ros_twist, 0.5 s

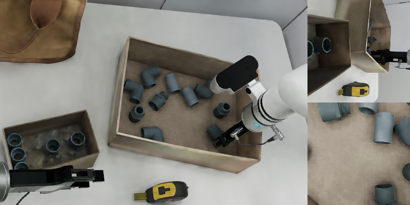R 370 -263 33, 4 -4 -100, 50 -86 6, 40. L 271 68 164, 4 -93 -37, 0 -37 93, 39. Camera 127 190 855, 35 -32 -88, -13 -95 29

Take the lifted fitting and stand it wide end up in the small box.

right_twist: {linear: {x: -0.002, y: -0.002, z: -0.013}, angular: {x: 0.00, y: 0.00, z: 0.00}}
right_gripper: {position: 0.000}
left_twist: {linear: {x: 0.000, y: 0.000, z: 0.000}, angular: {x: 0.00, y: 0.00, z: 0.00}}
left_gripper: {position: 0.039}
